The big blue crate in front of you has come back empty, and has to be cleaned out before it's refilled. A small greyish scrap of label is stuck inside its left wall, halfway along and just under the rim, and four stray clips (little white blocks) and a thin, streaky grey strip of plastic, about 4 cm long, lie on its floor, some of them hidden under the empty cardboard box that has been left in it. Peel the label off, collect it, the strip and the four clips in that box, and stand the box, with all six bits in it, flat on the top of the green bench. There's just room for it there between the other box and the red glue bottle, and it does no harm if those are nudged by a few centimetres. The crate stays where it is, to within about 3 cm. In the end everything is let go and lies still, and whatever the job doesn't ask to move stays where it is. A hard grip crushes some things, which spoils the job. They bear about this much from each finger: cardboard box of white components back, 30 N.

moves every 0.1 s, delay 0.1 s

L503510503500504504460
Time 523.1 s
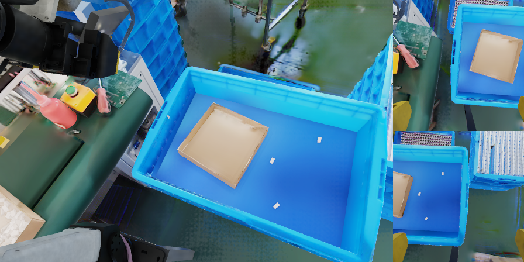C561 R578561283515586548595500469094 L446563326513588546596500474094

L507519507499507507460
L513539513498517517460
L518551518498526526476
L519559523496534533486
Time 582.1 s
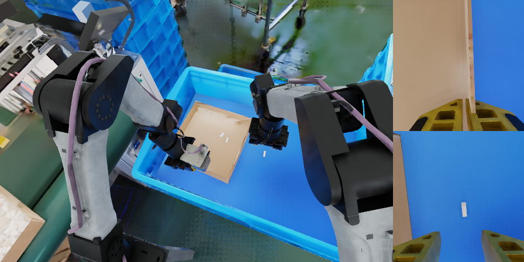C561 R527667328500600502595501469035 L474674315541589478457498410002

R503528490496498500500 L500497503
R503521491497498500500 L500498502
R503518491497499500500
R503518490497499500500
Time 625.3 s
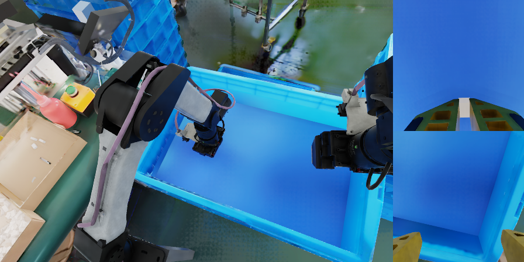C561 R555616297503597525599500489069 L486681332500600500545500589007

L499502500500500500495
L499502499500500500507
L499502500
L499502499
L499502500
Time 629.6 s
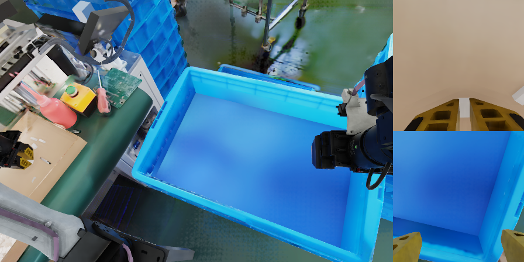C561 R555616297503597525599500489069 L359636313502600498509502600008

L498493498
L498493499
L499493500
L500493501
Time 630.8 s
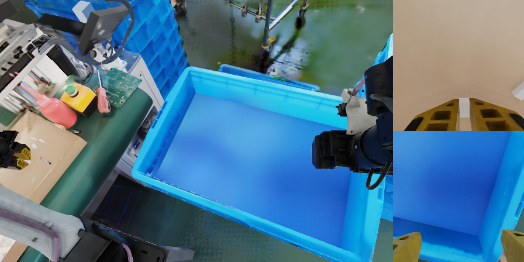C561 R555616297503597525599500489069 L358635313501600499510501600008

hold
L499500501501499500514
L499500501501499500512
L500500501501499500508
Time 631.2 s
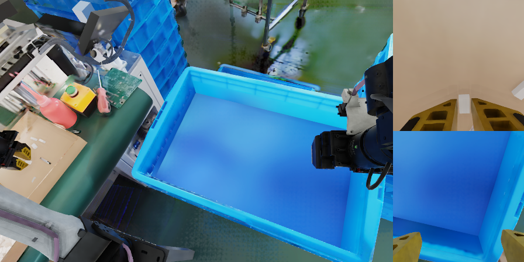C561 R555616297503597525599500489069 L358635313501600499510501600016

hold
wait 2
L499490500
L499480500
L501455499
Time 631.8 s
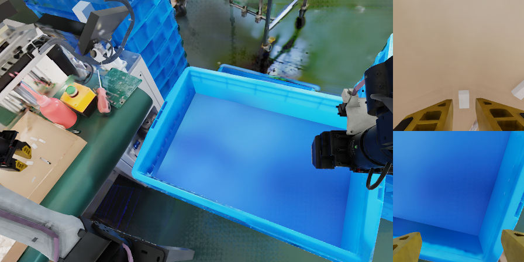C561 R555616297503597525599500489069 L358634313501600499510501600019

L504435497
L511426492499500499540
L519428486498500498540
L526444481496500495531
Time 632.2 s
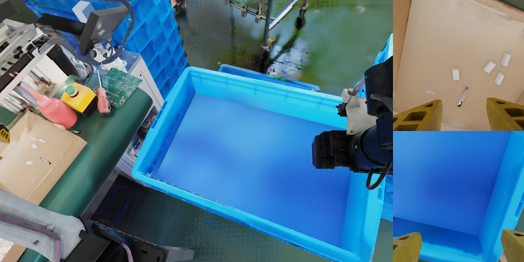C561 R555616297503597525599500489069 L356614315496600504510497599048

L528457480495500493511
L523472483495500493506
L518481487496500494500
L513491491496500496500
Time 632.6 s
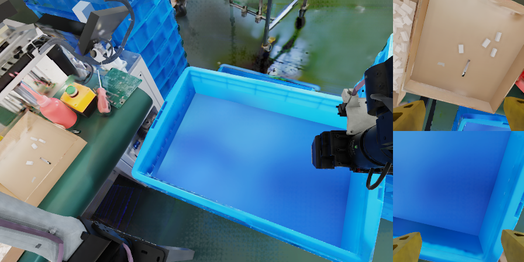C561 R555616297503597525599500489069 L361599311497600503510498600069

L509497494497500497500
L505499496
L503499498
L503499498
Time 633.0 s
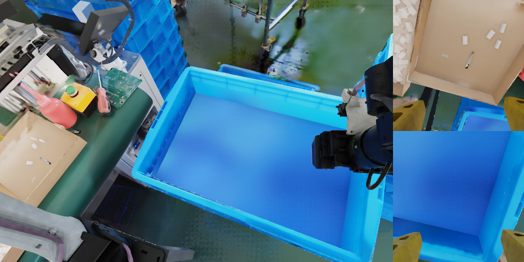C561 R555616297503597525599500489069 L364597309500600501510499600069

L502499499
hold
hold
hold
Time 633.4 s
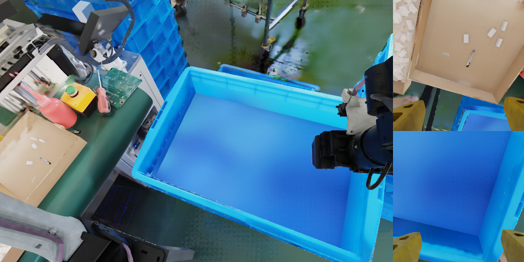C561 R555616297503597525599500489069 L364597309501600500510500600069

hold
hold
hold
hold
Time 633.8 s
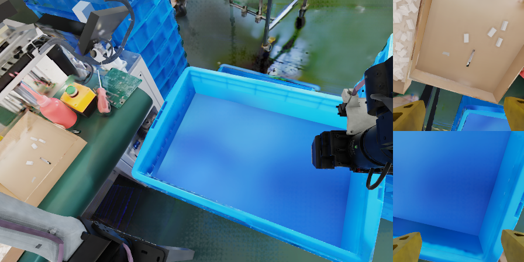C561 R555616297503597525599500489069 L364597309501600500509500600069

hold
hold
hold
hold
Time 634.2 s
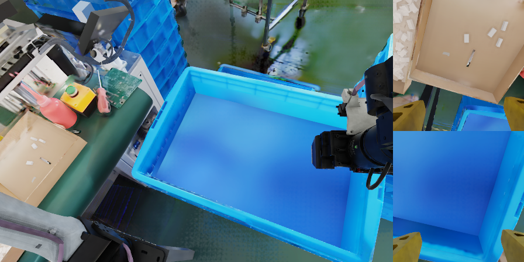C561 R555616297503597525599500489069 L364597309501600500509500600069

hold
hold
hold
hold
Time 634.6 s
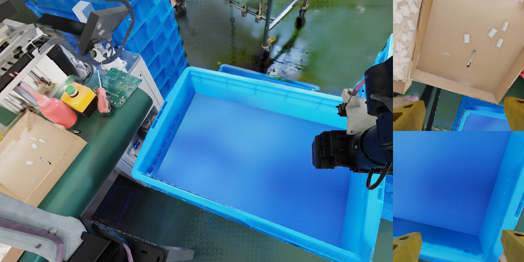C561 R555616297503597525599500489069 L364597309501600500509500600069

done
